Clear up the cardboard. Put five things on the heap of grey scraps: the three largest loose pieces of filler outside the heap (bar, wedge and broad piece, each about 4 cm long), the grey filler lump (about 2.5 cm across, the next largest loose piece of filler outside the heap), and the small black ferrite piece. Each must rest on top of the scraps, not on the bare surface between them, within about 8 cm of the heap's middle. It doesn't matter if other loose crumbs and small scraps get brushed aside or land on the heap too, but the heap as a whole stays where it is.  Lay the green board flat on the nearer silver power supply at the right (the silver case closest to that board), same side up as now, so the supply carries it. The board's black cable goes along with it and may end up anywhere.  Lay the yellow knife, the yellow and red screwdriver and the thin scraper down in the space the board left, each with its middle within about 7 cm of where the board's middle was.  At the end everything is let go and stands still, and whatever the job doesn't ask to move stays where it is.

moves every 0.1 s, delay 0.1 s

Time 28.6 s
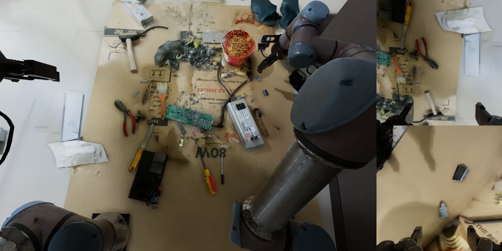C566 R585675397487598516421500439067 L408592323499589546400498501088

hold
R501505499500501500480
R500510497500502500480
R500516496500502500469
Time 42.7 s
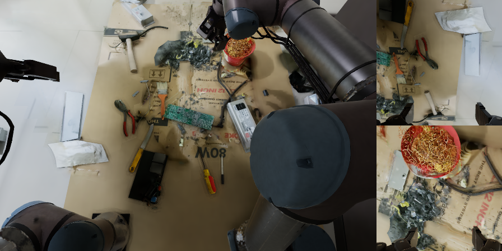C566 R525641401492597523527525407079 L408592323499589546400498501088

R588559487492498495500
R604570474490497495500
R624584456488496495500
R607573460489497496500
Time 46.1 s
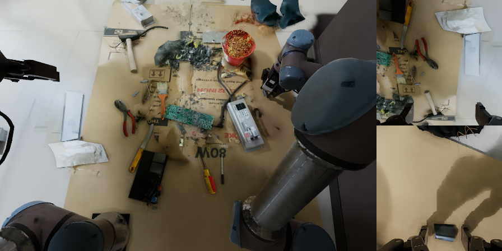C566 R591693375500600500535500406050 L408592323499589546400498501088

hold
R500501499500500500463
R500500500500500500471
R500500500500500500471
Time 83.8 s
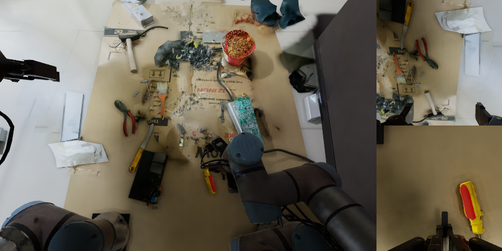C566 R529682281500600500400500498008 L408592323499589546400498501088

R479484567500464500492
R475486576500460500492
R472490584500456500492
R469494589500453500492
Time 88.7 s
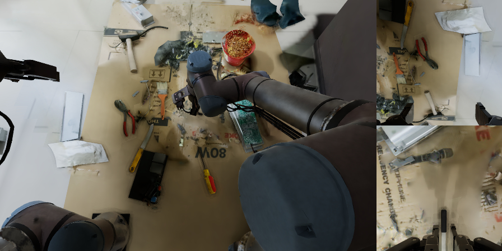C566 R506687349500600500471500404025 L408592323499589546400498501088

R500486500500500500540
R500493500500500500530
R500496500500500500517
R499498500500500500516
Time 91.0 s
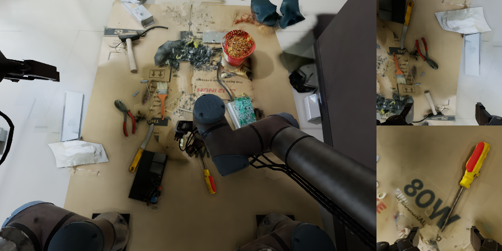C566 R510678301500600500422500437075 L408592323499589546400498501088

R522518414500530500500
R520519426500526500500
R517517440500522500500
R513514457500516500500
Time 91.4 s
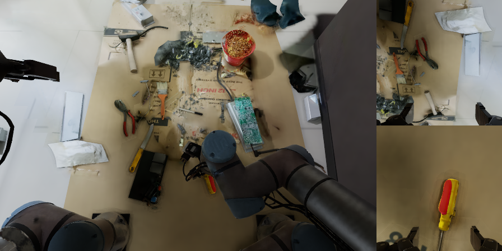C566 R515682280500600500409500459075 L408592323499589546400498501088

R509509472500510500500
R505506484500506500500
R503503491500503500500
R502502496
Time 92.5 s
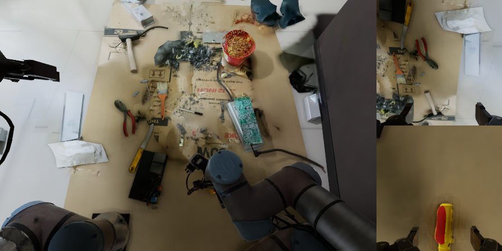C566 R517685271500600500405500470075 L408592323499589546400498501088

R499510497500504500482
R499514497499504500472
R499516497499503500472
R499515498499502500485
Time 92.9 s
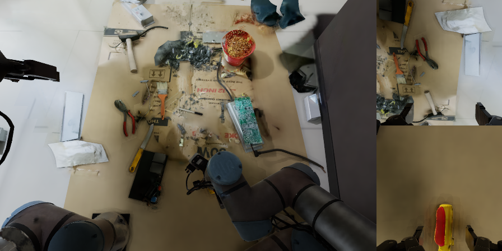C566 R517686270500600500404500472059 L408592323499589546400498501088

R500513499500501500490
R500511499
R500509499
R500508500
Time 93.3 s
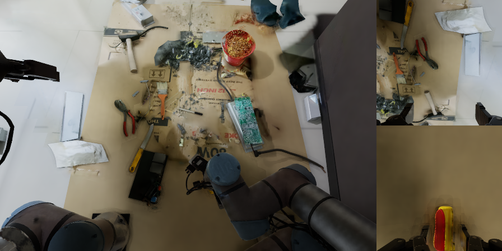C566 R517690270500600500404500473047 L408592323499589546400498501088

R500507500
R500506500
R500506500
R500505500
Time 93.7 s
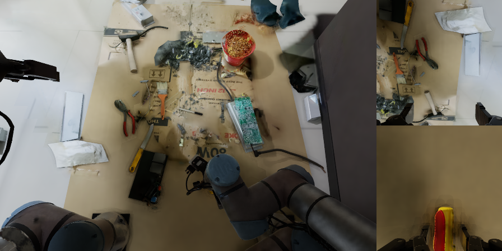C566 R517691270500600500404500473047 L408592323499589546400498501088

R500504500
R500503499500500500460
R500502499500500500460
R500501499500500500460
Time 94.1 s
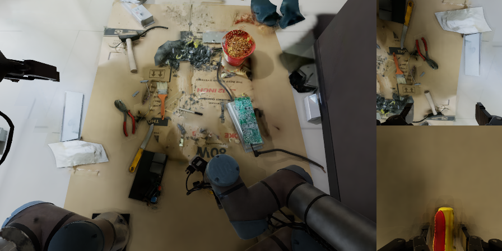C566 R517692270500600500404500473047 L408592323499589546400498501088

hold
R500500500499500500466
R500500500499500500479
R500500500499500500479
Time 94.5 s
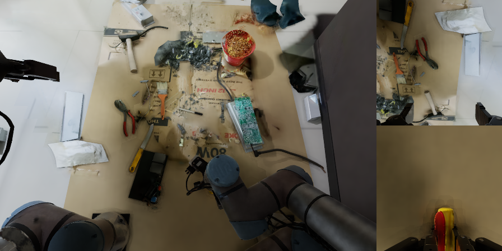C566 R517692270500600500404500473021 L408592323499589546400498501088

R500500500500500500479
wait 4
R500492500
R500485500
R500472500
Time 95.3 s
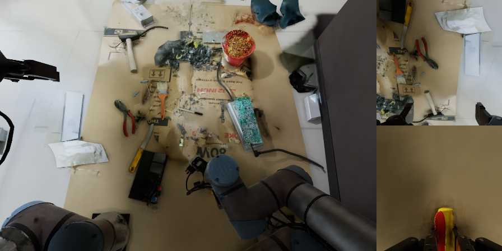C566 R517692270500600500404500473021 L408592323499589546400498501088

R500462501
R500467501
R500476501
R500485501
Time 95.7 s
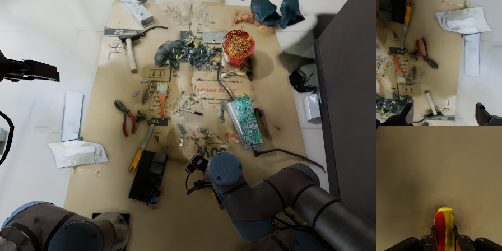C566 R517685270500600500404500473021 L408592323499589546400498501088

R500492501
R500496501
R500497501
hold
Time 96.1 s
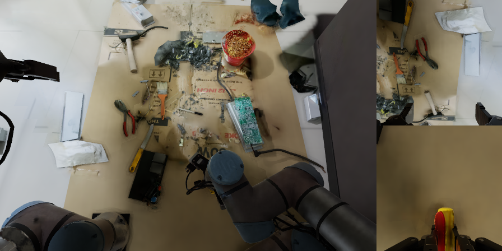C566 R517683270500600500404500473021 L408592323499589546400498501088

hold
hold
hold
hold
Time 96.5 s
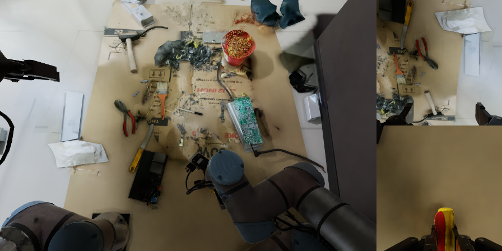C566 R517682270500600500404500473021 L408592323499589546400498501088

hold
R499501502500499500490
R498499507500496500490
R495498515500491500490
R493496526500486500490
R491494537500480500490
R489493547500475500490
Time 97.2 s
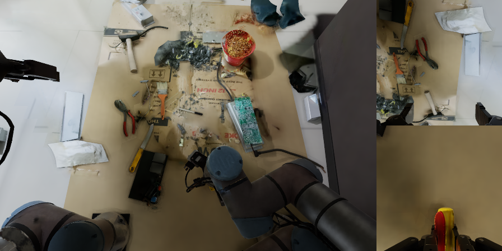C566 R516682273500600500406500467021 L408592323499589546400498501088

R487494556500471500490
R487495564500467500490
R487498570500465500490
R488501574500463500490
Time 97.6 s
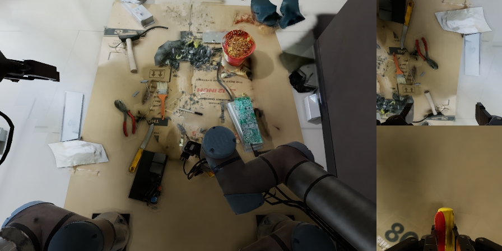C566 R514680286500600500416500446021 L408592323499589546400498501088

R489504577500462500490
R491507577500462500490
R492509575500463500490
R494511570500465500490
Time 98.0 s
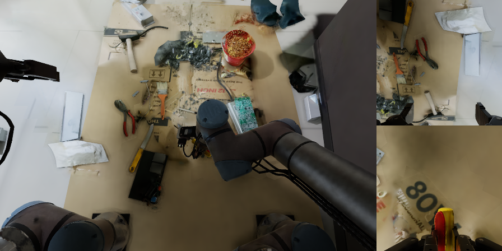C566 R511680304500600500436500423021 L408592323499589546400498501088

R496513564500469500490
R497513556500473500490
R499512545500478500490
R499509533500484500490
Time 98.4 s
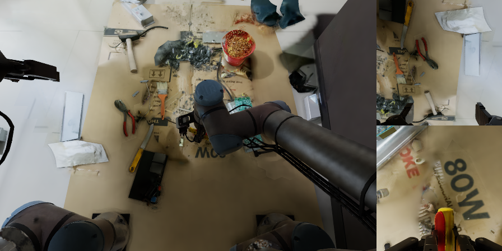C566 R510683320500600500459500409021 L408592323499589546400498501088

R500507521500489500490
R500504512500494500490
R500503506500497500490
R500502503
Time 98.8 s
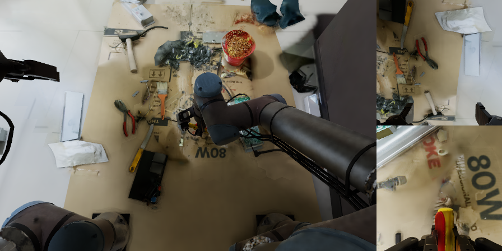C566 R510685326500600500469500405021 L408592323499589546400498501088

hold
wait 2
R500504500
R500507500
R500510500
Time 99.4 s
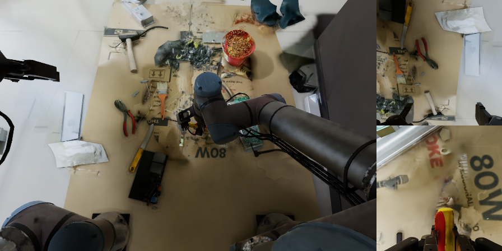C566 R510685327500600500470500405021 L408592323499589546400498501088

R500512499
R500514499
R500514499
R500513499
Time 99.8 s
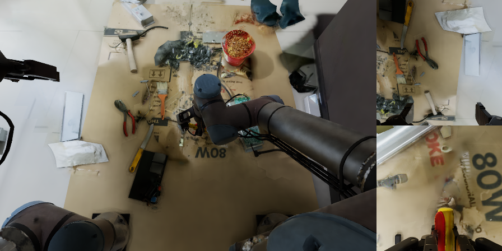C566 R510688327500600501470500405021 L408592323499589546400498501088

R500511498
R500508498
R500506498
R500504498499500499516
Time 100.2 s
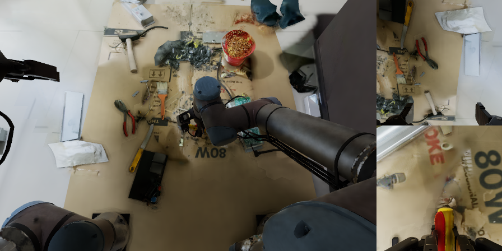C566 R510691327500600501470500405021 L408592323499589546400498501088

R500503499499500499516
R500502499499500499516
R500501499499500500516
R500500498500500500511
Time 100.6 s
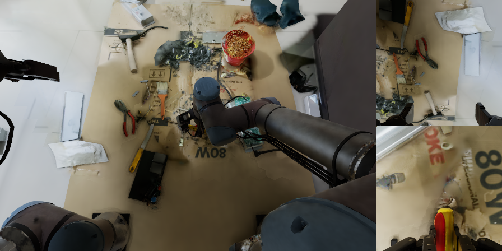C566 R510691327500600500470500405032 L408592323499589546400498501088

hold
hold
hold
hold
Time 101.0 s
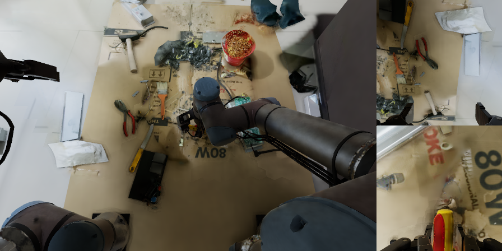C566 R511691327500600500470500405037 L408592323499589546400498501088

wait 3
R501494501
R502488501
R508476501500500500509
R515464502500500500509
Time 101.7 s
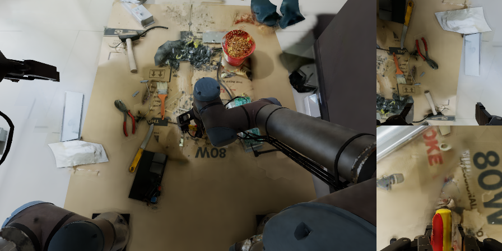C566 R511690326500600500470500405037 L408592323499589546400498501088

R529451503501508501526
R541441504501516501526
R553435504502523502535
R561433505503528502534
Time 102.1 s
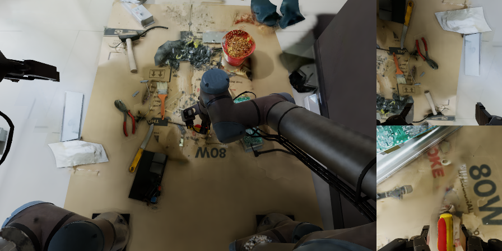C566 R516679327499600501465501406052 L408592323499589546400498501088

R549449503502523502530
R552450503503524502525
R556450503503525502513
R563446504503528502508
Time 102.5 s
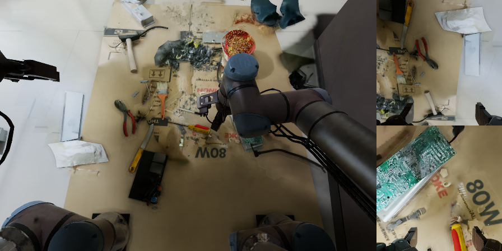C566 R529665328498600503446502416083 L408592323499589546400498501088

R569442505503530503500
R554455504502524502500
R556454504503525502500
R558453504503526502500
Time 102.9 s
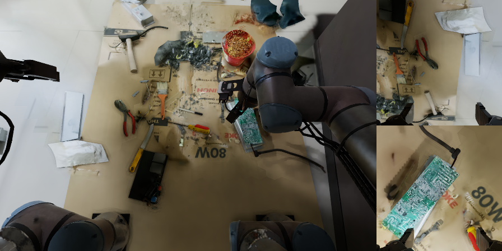C566 R544653328497600507429503430087 L408592323499589546400498501088

R564448504503528502500
R570443504503530503500
R555455503503524502500
R549459503503525502500
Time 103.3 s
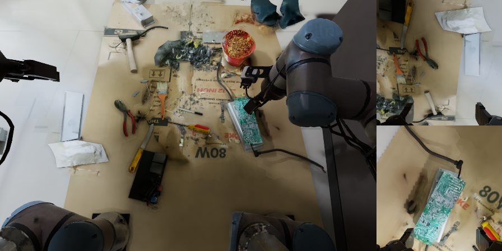C566 R559641329497599510415503448087 L408592323499589546400498501088

R543462502503526502500
R535468502503528503500
R529472502503530503500
R520480501503524502500
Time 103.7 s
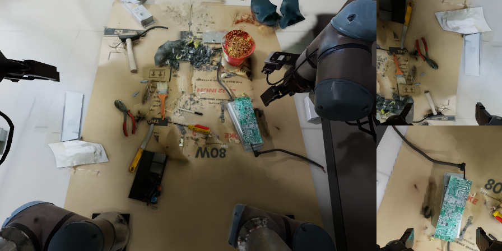C566 R569632330498599513406503467087 L408592323499589546400498501088

R513487501502516502500
R507493501501510501500
R504496501500505501500
R502498500
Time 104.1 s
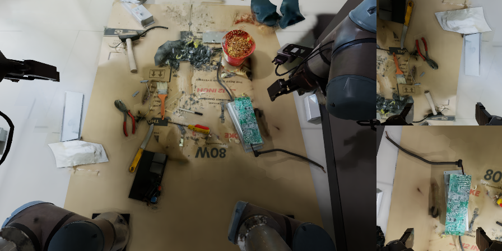C566 R573628330499599515401501483087 L408592323499589546400498501088

hold
hold
hold
hold
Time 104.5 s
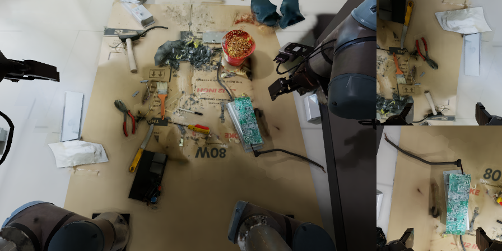C566 R573628330499599515401501485087 L408592323499589546400498501088

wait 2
L502502504499501500500
L506509514498503502500
L513520530495507503500
L520534549492512505500
L528551567488517507500
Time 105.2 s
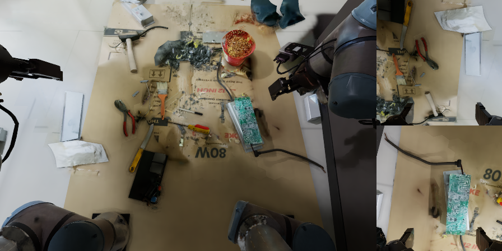C566 R573628330499599515401501485087 L409594326499589545400497504088

L533570582485521508500
L537591591483525509500
L530576572486520507500
L530591573485522506500
